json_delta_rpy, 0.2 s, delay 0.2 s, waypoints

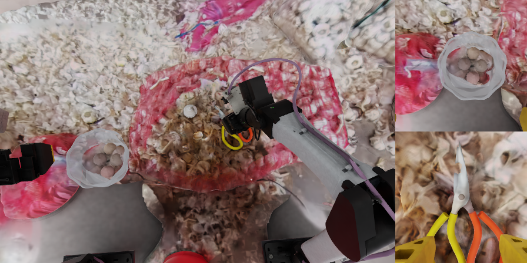R 421 -148 134, 38 21 -90, 51 -86 1, 51. L 275 348 363, 50 0 -87, 0 -100 0, 94. Camera 143 -4 789, 34 -2 -94, -7 -100 0

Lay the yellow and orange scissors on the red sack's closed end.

{"right": {"position": {"x": 3.6, "y": 7.1, "z": -0.1}, "rotation": {"roll": 0.6, "pitch": 0.0, "yaw": 1.4}, "grip": 0.52}}
